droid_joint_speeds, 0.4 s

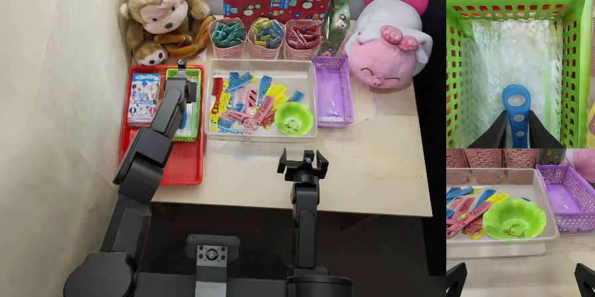R joints 4 6 -2 -105 -6 -1 32, 446 -245 112, 94 -3 -34, -3 -100 0, 99. L joints 55 -2 -31 33 28 15 -64, 662 146 64, 34 0 -94, -1 -100 0, 20. Camera 23 -27 1218, 36 2 -93, 4 -100 -1

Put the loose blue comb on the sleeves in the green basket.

[0.00, 0.00, 0.00, 0.00, 0.00, 0.00, 0.00, 0.01, 0.00, 0.00, 0.00, 0.00, 0.00, 0.00, 0.00, 0.52]
